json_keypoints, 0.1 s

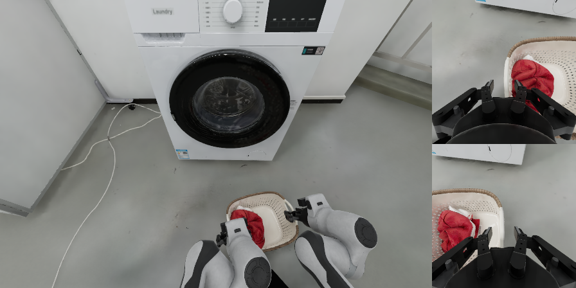R 854 -263 161, 41 18 -90, 26 -96 -8, 50. L 766 20 166, 43 15 -89, 27 -96 -3, 49. Camera 625 64 961, 60 3 -80, 2 -100 -1
{"right": {"points": [805.1, -284.5, 268.4, 844.9, -229.3, 163.6, 862.9, -296.5, 158.3]}, "left": {"points": [714.7, 3.0, 272.8, 775.0, -13.1, 164.6, 756.5, 53.8, 166.6]}}

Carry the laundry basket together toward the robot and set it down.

{"right": {"points": [812.6, -281.0, 263.9, 855.3, -227.9, 159.7, 872.3, -291.7, 155.2]}, "left": {"points": [723.3, 2.5, 267.6, 785.2, -14.7, 161.1, 767.7, 48.7, 161.0]}}
